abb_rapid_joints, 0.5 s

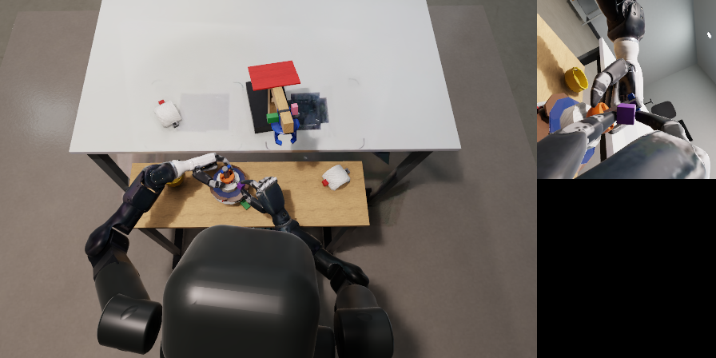R joints -21 -10 54 18 -42 -9 -57, 386 55 97, 44 90 -6, 42 -14 90, 15, tips -1 93 167, 6 134 172, -6 102 117, -26 105 118, -44 107 116. L joints -34 37 -33 14 -8 -1 -35, 435 107 42, -28 -82 -50, 94 -33 1, 46, tips -6 72 182, -5 139 187, 9 98 122, 27 101 123, 45 104 119. Camera 12 -37 1085, 37 1 -93, 4 -100 0
T_ROB_R: MoveAbsJ [-21.3,-10.1,54.4,18.2,-42.0,-9.4,-56.8], vmax, fine, tool0;
T_ROB_R: g_MoveTo 15.4;
T_ROB_R: Set_thumb [-1.3,93.1,167.1];
T_ROB_R: Set_index [5.9,133.8,171.7];
T_ROB_R: Set_middle [-6.4,102.4,117.5];
T_ROB_R: Set_ring [-26.0,104.9,117.8];
T_ROB_R: Set_little [-44.1,107.3,116.1];
T_ROB_L: MoveAbsJ [-33.8,36.9,-33.5,14.4,-7.5,-0.6,-34.9], vmax, fine, tool0;
T_ROB_L: g_MoveTo 46.0;
T_ROB_L: Set_thumb [-6.4,72.4,181.6];
T_ROB_L: Set_index [-4.8,139.2,186.9];
T_ROB_L: Set_middle [9.4,98.2,121.7];
T_ROB_L: Set_ring [26.6,101.1,123.5];
T_ROB_L: Set_little [44.6,104.2,119.4];

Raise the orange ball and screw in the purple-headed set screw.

T_ROB_R: g_MoveTo 0.0;
T_ROB_R: Set_thumb [-1.2,92.9,167.2];
T_ROB_R: Set_index [5.9,133.6,171.6];
T_ROB_R: Set_ring [-26.0,104.9,117.6];
T_ROB_R: Set_little [-44.1,107.3,116.0];
T_ROB_L: MoveAbsJ [-35.1,38.9,-32.5,9.7,-9.3,4.4,-36.1], vmax, fine, tool0;
T_ROB_L: g_MoveTo 37.0;
T_ROB_L: Set_thumb [-6.4,72.0,181.6];
T_ROB_L: Set_index [-4.8,140.1,187.1];
